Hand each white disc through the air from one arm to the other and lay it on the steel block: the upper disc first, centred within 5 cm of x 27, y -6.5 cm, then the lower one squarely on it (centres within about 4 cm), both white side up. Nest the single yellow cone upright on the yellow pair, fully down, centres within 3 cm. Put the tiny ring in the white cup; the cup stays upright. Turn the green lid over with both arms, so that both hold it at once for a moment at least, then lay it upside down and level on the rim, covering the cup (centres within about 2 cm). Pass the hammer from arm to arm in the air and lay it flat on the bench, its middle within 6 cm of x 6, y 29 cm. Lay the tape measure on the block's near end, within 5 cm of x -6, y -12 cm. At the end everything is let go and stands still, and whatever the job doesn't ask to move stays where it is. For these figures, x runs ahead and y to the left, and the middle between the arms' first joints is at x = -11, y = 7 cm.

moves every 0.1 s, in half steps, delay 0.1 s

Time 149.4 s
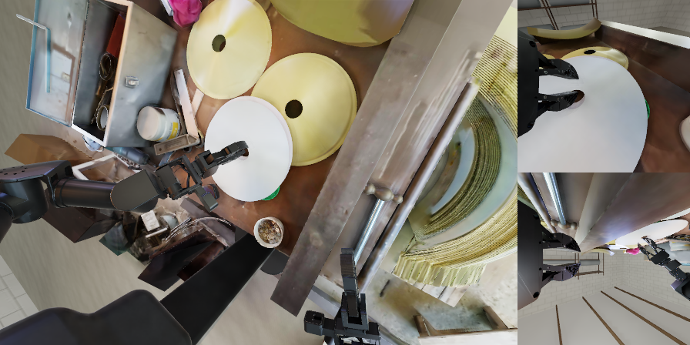C614 R499640187484500599501400501028e514560094 L419669249555574539440567457030e318570218

L519514511
L521512512
L516510510
L513510505
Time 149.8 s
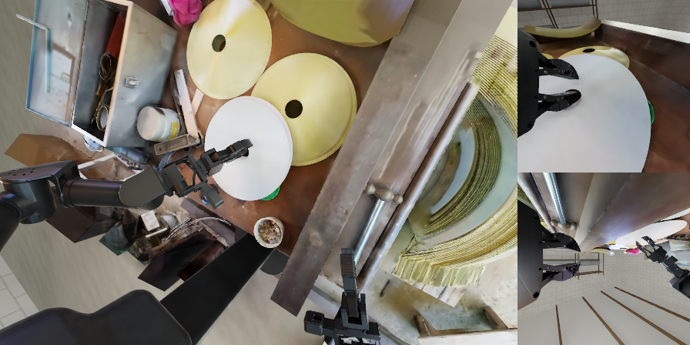C614 R499640187484500599501400501028e514560094 L422672251555573540440568457030e321573218

L507506501
L504504498
L504502498
L504502498
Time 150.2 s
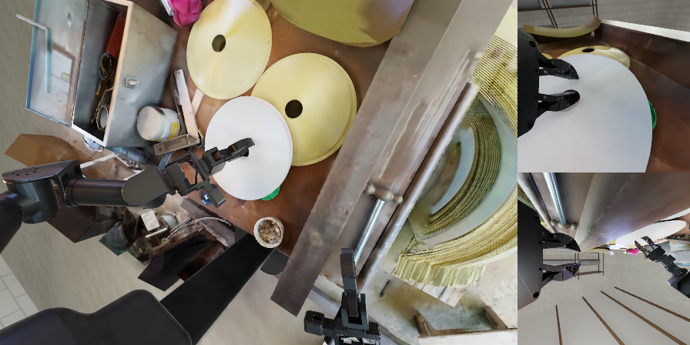C614 R499640187484501599501400501028e514560094 L423673252555573540440568457030e322574218

L504502498
L503502496
L503502496
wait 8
L500500500500500500469
L501500502500500500469
L501500502500500500474
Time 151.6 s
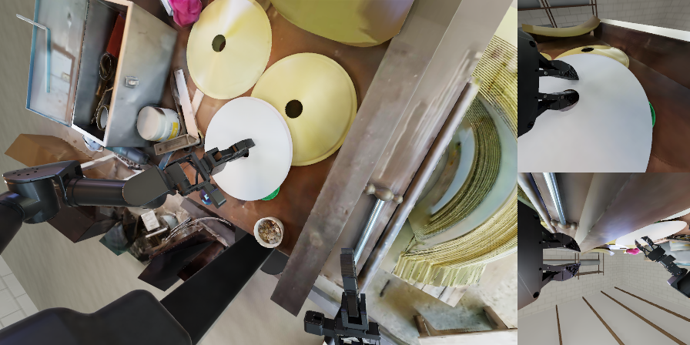C614 R499640187484501599501400501028e514560094 L423673251555574539440568457027e322574218

L501500502500500500474
L501500502500500500474
hold
L498494501
L497488499501500497490
L495480498503500496490
L491476500505498496478
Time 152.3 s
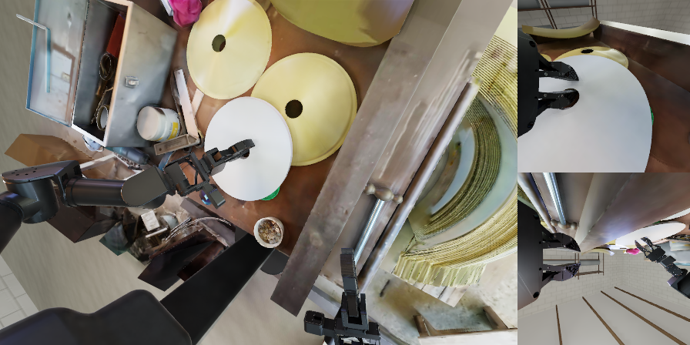C614 R499640187484501599501400501028e514560094 L423672251556573539441568458022e321573218

L494470501505498493480
L495470503505500493482
L510432502505500496486
L525390506503500496487
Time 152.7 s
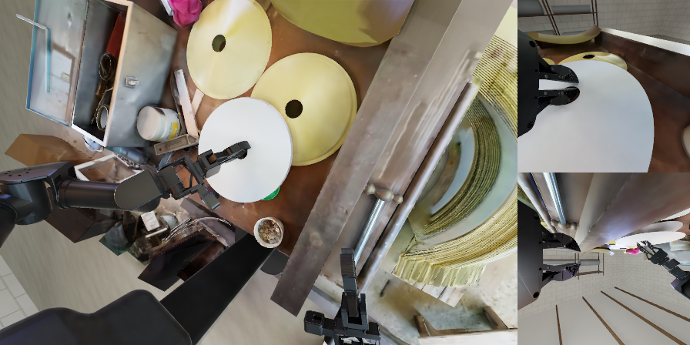C614 R499640187484501599501400501028e514560094 L422666250558571541443571459012e319571218

L564374500504504494488
L583384498505506496488
L617424484504510494489
L636460479504514494490
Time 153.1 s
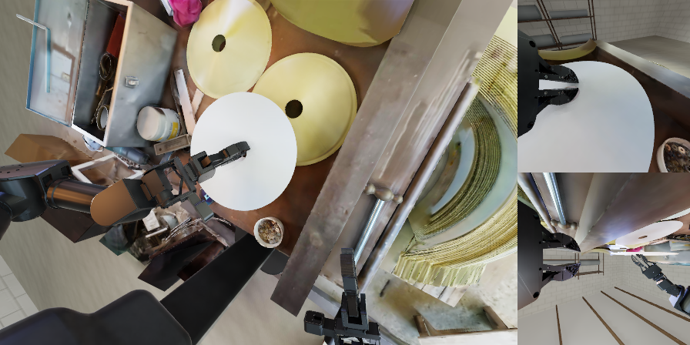C614 R499640187484501599501400501028e514560094 L434646249560570540442572462012e320571220

L643484473500518496490
L641486479501518497490
L642486481503516496490
L643488478503516496490
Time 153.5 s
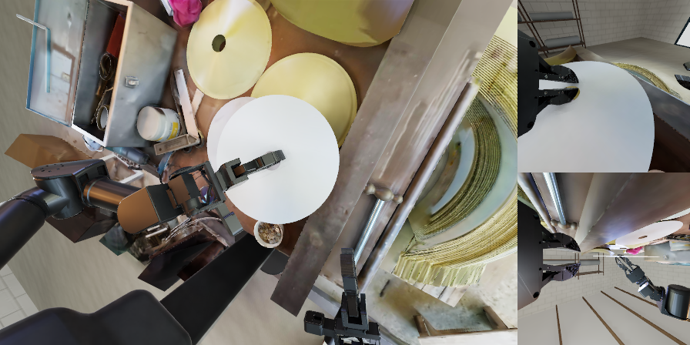C614 R499640187484501599501400501028e514560094 L461644242565569532438572468011e338583220

L641490479503518496490
L642488481504518498490
L615490485502514499490
L591490487501510497490
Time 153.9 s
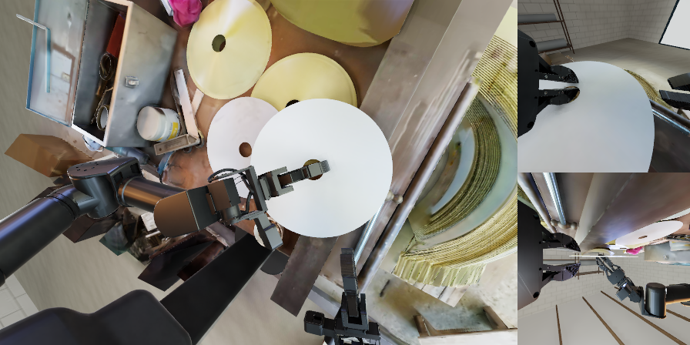C614 R499640187484501599501400501028e514560094 L489643237569569524435573477011e360589221

L544496499
L516494501
L503496505
L502494504
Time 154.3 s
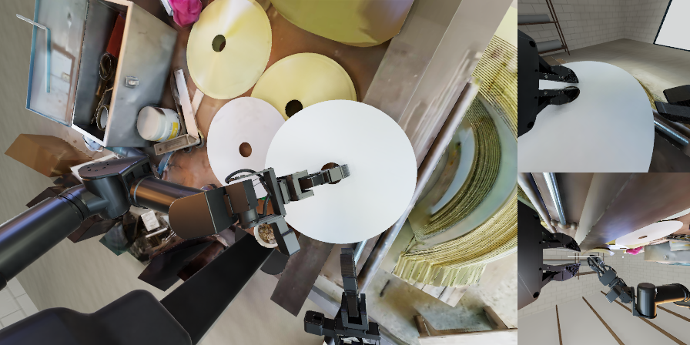C614 R499640187484501599501400501028e514560094 L497643235569569521435573479011e368589222

L502494504
L504494503
L504494503
L502494504
L504494503
L504494503
L504494503
L504492503
L504492503
R500504513 L504494503
R500506527498500501500 L504494503
R497502539 L502494504
R494498543 L502494504
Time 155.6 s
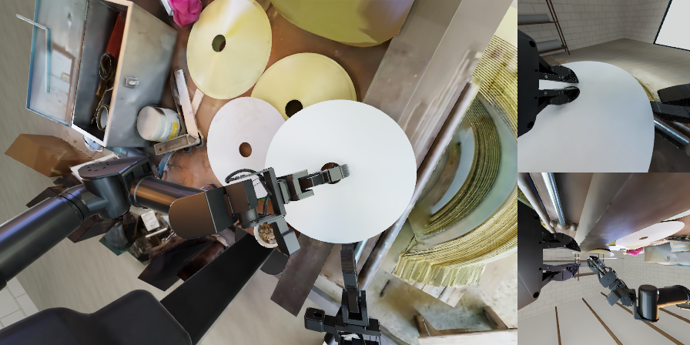C614 R499642190485502599501400502028e514561094 L497643235569569521434573479011e368589222

R491496537 L504494503
R492496530 L504494503
R495498518 L502494504
R497496508 L502494504
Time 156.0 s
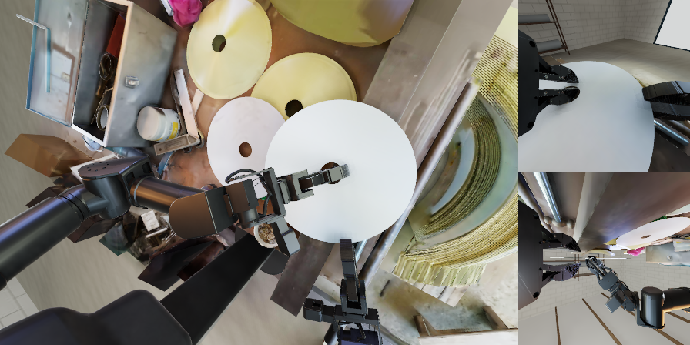C614 R499641196485502599502400502028e513563096 L497643235569569521434573479011e368589222

L504494503
L502494504
L502494504
L504494503
L502494504
L502494504
L502494504
L502494504
L502494504
L502496504
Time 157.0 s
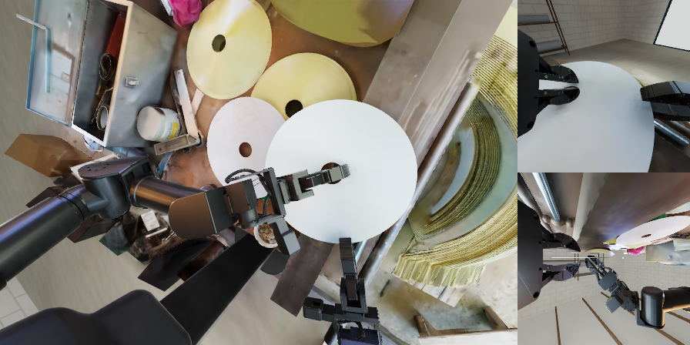C614 R498641196485501599502400502028e513563096 L497642235570568521435573479011e368589222

hold
hold
R500500500500500500473
R501500502500500500473
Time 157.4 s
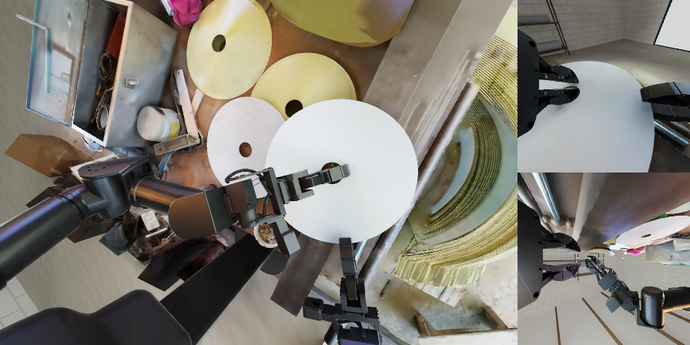C614 R498641196485501599502400502020e513563096 L497642236570568521435573479011e368589222

R501500502500500500481
hold
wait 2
L500500500500500500516
L500500500500500500516
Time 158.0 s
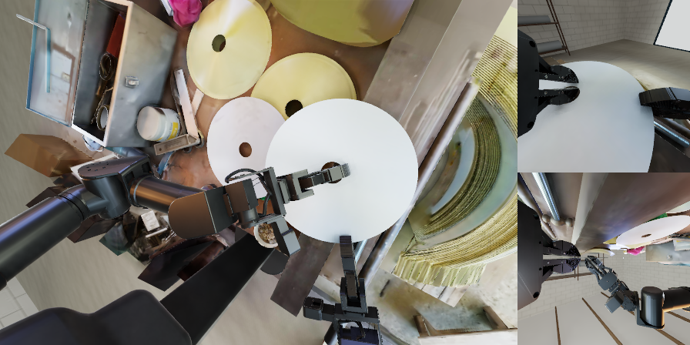C614 R498641196484501599502400502003e513563096 L497642236570568522435573479012e369589222

L502498499496500515514
L502498499490500534506
R503496501 L491480495493500523500
L477462493499500507500
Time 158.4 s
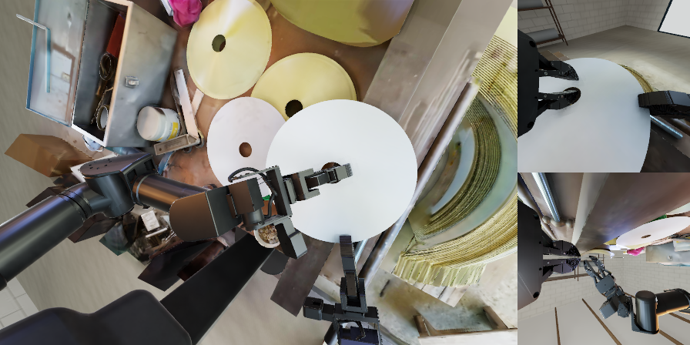C614 R498642196485502599502400502003e513563096 L497641236561577519426563477026e372588224

L428470493
L394474496e399488520
R522522496503500501498 L368500508e373478517
R546544489504500500498 L366518511
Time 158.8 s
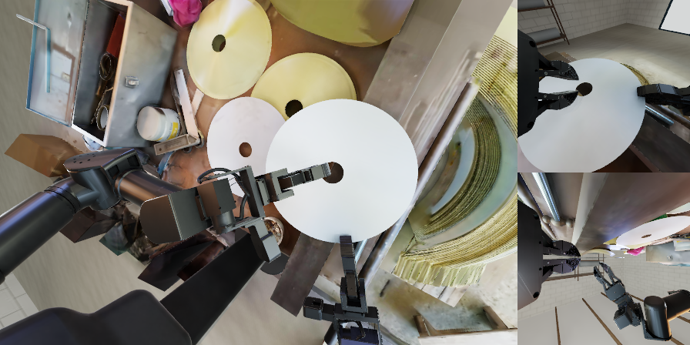C614 R499642196484501599502400501003e513564097 L482634236560578520426563477026e360585227

R543556493 L361530516
R526552499 L360530519
R507538501 L360532519
R501526502 L360534519498498501500
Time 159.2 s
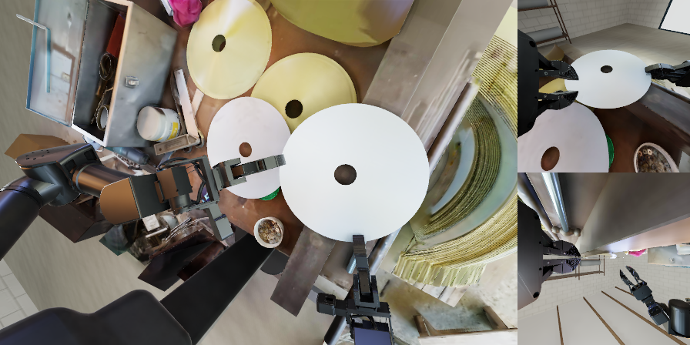C614 R506651195485500599502400500003e510571102 L456638241560578519426563477026e335576229

R498512501 L372556520499488498500
R498504501 L379578521503480496500
L392604515504470494500e459494447
L399620516503464492500e479520433
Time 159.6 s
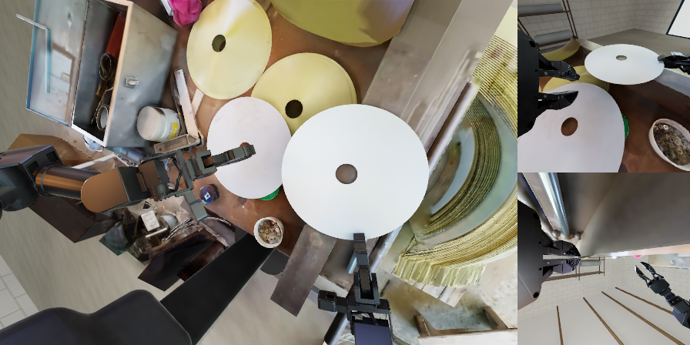C614 R506654195485500599502400500003e508573104 L433648247562573528433568471026e318565226

L420606505500468491500
L436586504502474495500
L465546501501486497500
L482524495
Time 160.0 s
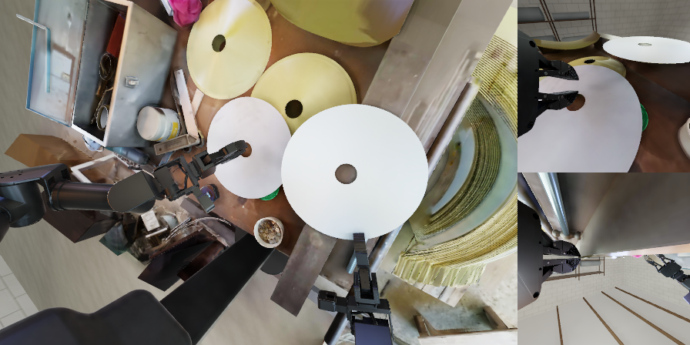C614 R506654195485500599502400500003e508573104 L420665250560568542444574461026e316569216

L495506498
L496506495
L496506495
L496506495
L496506495
L496506495
L496506495
L497504495
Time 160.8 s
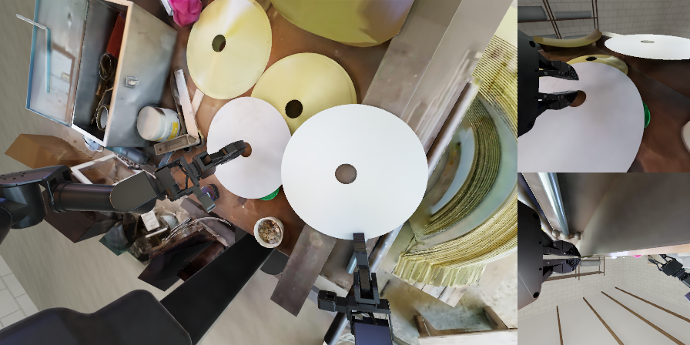C614 R506654195485500599502400500003e508573104 L419666250560568543445573461026e316569215

L498504496
hold
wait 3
R500500500502500499526 L510512502
R500500500502500499526 L521522507
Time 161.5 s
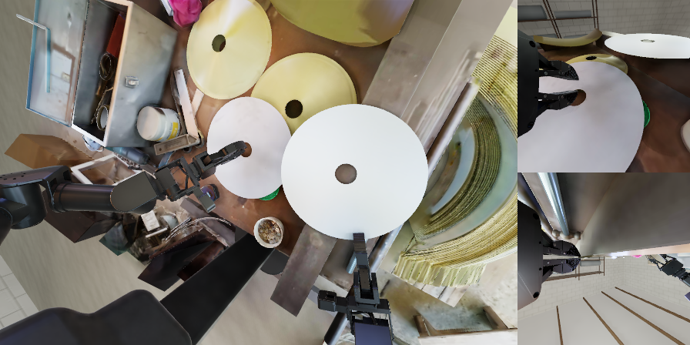C614 R506653195485499599502400499005e508573104 L419667250560568542445573460026e317570215

R502504499500500500521 L524520513
R501504497497500499508 L519516515
R504506471 L515516513
R508508447 L515516513
